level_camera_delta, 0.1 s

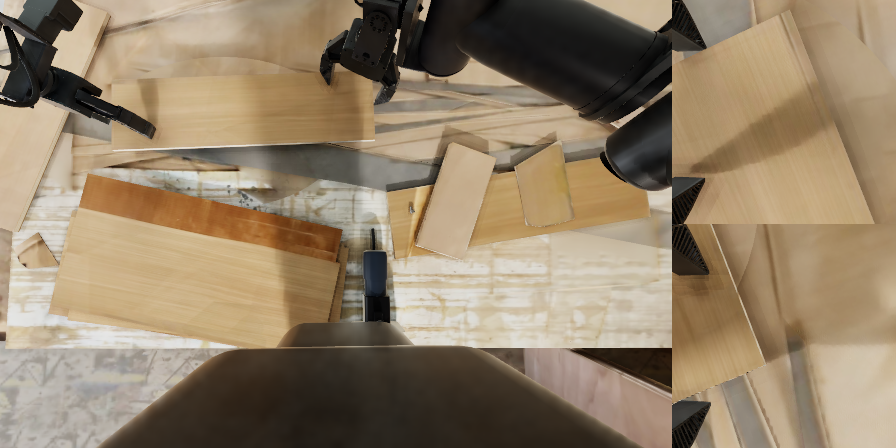R 46 521 319, -11 99 5, 93 12 -34, 103. L -435 528 234, 8 100 -4, 94 -9 -34, 103. Camera 561, 2 100 5, 100 -2 0

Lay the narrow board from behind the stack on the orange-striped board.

R476490495500497506499 L530497505501503492499
